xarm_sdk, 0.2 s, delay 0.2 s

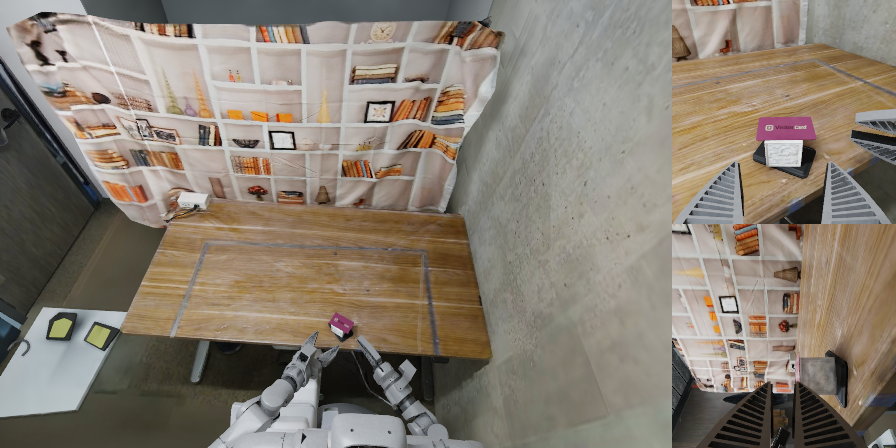R 409 -37 83, 80 60 0, 0 0 -100, 20. L 401 91 87, 75 -44 -50, -51 -86 0, 83. Camera -69 68 1366, 63 0 -78, 3 -100 2
right.set_servo_cartesian([408.6, -37.5, 83.5, -90.0, 0.2, -52.9])
right.set_gripper_position(145)
left.set_servo_cartesian([400.7, 91.0, 86.5, -179.6, -60.3, -30.9])
left.set_gripper_position(591)

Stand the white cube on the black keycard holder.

finish()
